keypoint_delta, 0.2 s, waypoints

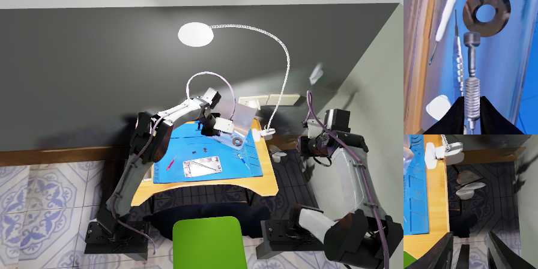R 386 715 438, -2 87 49, 100 1 3, 31. L 99 860 594, 47 88 8, -26 22 -94, 14. Camera 891, 2 83 56, 100 -3 0

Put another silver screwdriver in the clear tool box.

R500500500500500500500500500 L498505499499500504496502495
